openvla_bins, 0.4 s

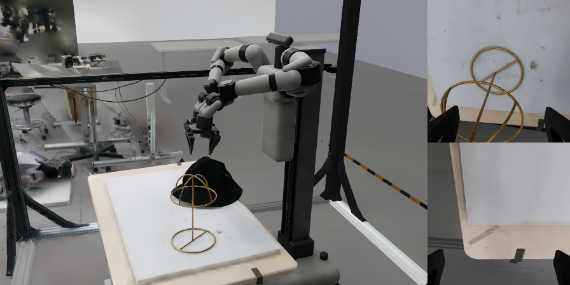R -69 -22 2098, -2 94 34, -94 10 -32, 89. L -48 33 1602, -14 95 28, 95 4 32, 69. Camera 891, 0 -94 -34

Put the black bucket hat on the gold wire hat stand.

128 128 128 128 128 128 253 135 116 172 132 114 127 199
